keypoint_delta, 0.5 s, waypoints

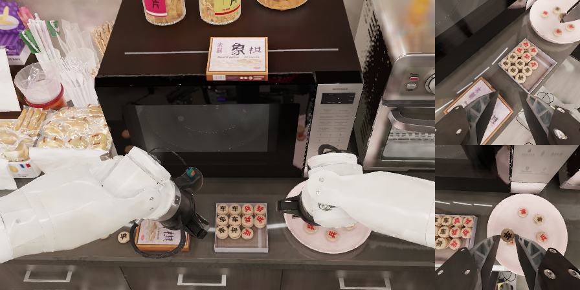R 148 786 494, 0 91 42, 100 -1 1, 24. L -83 786 477, 31 91 29, 67 1 -74, 38. Camera 847, -4 75 66, 100 5 0

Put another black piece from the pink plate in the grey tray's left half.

R377500462506500502497500499 L336499505504500497497500503
